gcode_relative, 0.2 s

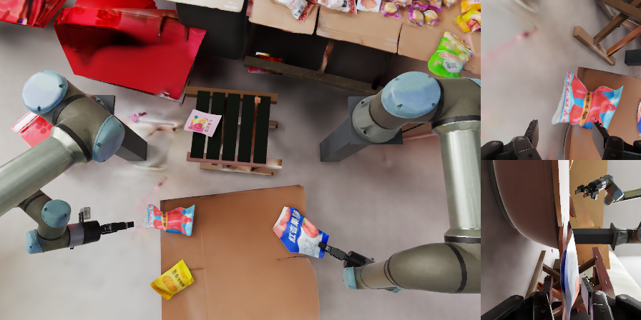R -417 -356 162, 45 89 -8, 3 7 100, 36. L -339 402 227, 14 -70 -70, 13 -69 71, 64. Camera -304 -23 1426, 18 -1 -98, 0 -100 1

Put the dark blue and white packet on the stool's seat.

T1 G91 G1 X1.5 Y3.9 Z0.5 A2.4 B-1.5 C0.0 S36.1
T2 G91 G1 X0.0 Y0.0 Z0.0 A0.0 B0.0 C0.0 S64.4
